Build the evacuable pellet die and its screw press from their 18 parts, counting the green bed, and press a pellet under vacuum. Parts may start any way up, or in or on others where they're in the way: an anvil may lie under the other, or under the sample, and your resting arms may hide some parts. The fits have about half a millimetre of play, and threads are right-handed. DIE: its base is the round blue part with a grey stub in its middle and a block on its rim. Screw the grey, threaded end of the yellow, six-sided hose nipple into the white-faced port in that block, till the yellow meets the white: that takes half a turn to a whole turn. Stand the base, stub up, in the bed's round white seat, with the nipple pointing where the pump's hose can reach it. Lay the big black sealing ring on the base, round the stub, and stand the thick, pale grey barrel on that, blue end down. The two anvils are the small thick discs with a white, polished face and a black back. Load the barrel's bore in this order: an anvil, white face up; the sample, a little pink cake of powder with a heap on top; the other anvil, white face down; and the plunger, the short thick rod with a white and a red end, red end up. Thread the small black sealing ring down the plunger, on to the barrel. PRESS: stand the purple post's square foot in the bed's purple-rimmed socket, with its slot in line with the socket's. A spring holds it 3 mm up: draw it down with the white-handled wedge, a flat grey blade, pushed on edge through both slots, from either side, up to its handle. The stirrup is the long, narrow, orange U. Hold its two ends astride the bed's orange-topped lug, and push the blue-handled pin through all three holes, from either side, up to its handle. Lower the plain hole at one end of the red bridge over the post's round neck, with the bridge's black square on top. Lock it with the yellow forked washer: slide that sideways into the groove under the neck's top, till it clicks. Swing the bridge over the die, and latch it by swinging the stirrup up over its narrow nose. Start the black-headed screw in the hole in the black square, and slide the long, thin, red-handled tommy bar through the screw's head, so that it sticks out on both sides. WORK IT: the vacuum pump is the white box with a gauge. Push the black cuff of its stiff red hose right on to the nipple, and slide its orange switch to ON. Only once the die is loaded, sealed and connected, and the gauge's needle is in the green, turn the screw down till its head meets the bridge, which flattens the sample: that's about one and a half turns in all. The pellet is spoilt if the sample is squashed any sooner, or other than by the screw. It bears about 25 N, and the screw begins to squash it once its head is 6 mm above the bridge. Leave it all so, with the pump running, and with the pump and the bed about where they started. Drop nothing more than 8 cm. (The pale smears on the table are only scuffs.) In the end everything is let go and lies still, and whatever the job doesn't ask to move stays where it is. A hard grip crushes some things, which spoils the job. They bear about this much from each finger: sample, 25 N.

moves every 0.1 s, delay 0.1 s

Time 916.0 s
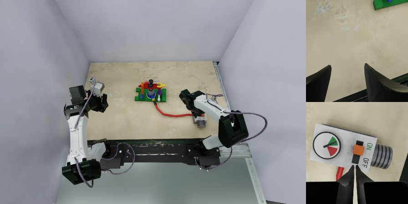C561 R572718349563576516524500403000 L422687355526570567594499465056

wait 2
R502500500
R505500500
R507500500
R508500500
R508500501
R507500501
